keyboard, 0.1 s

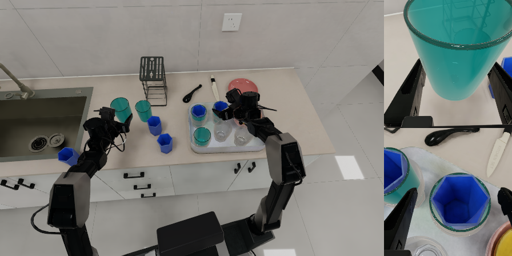R 156 730 568, -51 47 72, 82 0 58, 87. L -283 713 500, 23 24 94, 97 0 -24, 67. Camera 869, 2 85 52, 100 -2 0

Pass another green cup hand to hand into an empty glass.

R> a3 r5 s5 q2 z13 L> d8 r1 s2 e1 x41
